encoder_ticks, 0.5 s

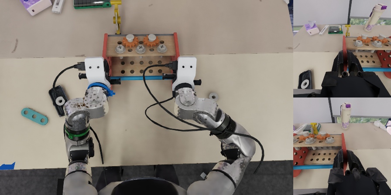R joints -55 -51 30 -19 97 38 -68, 391 -117 174, 90 0 -44, -1 -100 -1, 11. L joints -50 17 7 -18 -75 79 67, 396 114 178, 90 0 -43, 1 -100 2, 10. Camera 103 -6 847, 26 -1 -97, -2 -100 1
1424,1469,2394,1834,3153,2482,1271,11,1480,2240,2125,1839,1196,2951,2807,10

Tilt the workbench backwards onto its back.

1398,1508,2359,1908,3171,2564,1274,0,1439,2278,2084,1928,1129,2920,2839,0
